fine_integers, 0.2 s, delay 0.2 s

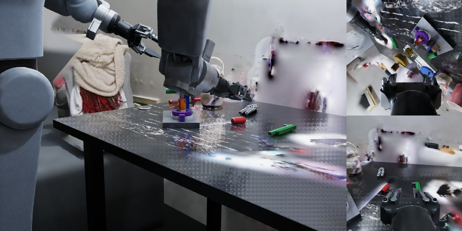R 561 -296 113, 92 10 -39, 12 -99 2, 35. L 494 4 238, 69 -53 -49, 17 77 -61, 66. Camera -278 -1018 304, 61 76 -22, 78 -62 0
56072,-29626,11253,-25702,-1791,-17106,3493,49428,371,23835,-1333,21944,-8519,6557

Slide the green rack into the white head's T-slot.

56928,-33449,5918,-24970,-1303,-18289,3483,49459,347,23894,-1340,21939,-8514,6616
